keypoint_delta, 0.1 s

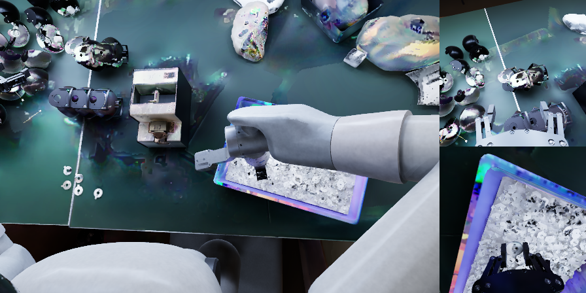R -19 791 129, 4 100 -5, -13 5 99, 26. L -599 577 341, 23 57 79, 96 1 -29, 71. Camera 845, -15 96 23, 99 16 0

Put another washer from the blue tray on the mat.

R468462498478502515483499494 L500500500500500500500500500
